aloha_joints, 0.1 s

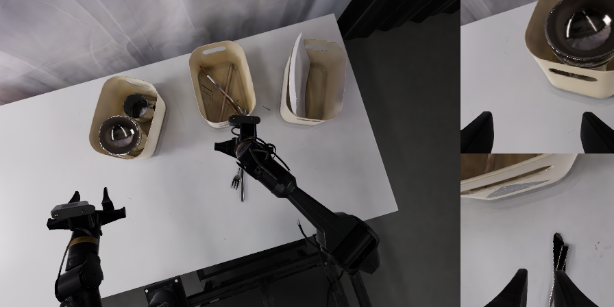R joints 24 117 -98 -7 63 54, 409 -78 134, 26 2 -96, -34 -94 -11, 18. L joints 4 76 -56 -7 26 27, 382 332 251, 74 7 -67, -15 -95 -27, 60. Camera 338 -24 918, 7 -2 -100, -28 -96 0
[0.074, 1.318, -0.973, -0.117, 0.459, 0.471, 0.60, 0.420, 2.041, -1.714, -0.116, 1.098, 0.945, 0.18]

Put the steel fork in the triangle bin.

[0.074, 1.318, -0.973, -0.117, 0.459, 0.471, 0.60, 0.424, 2.131, -1.612, -0.105, 1.076, 1.173, 0.18]
